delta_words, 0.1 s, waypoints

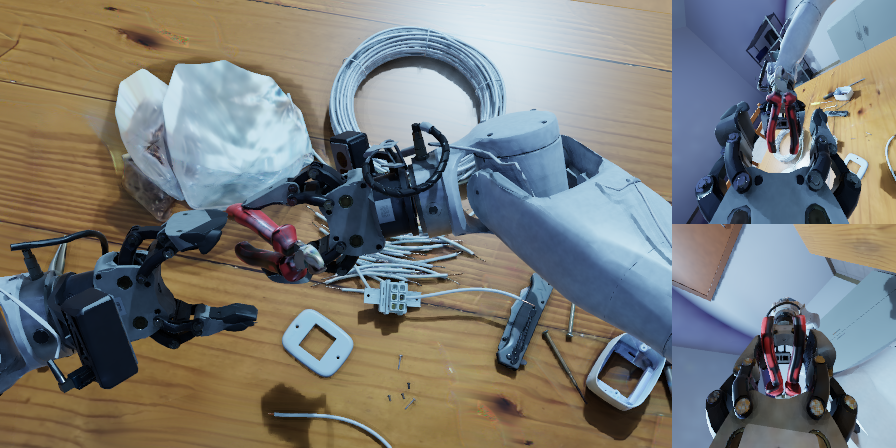R -70 711 245, -97 20 -15, 25 64 -73, 59. L -87 664 197, 97 -12 21, 24 63 -73, 76. Camera 1029, 0 94 34, 100 0 0

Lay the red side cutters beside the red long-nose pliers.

R left 1 up 1 tipright 1 close 41 L right 8 away 2 tipaway 0
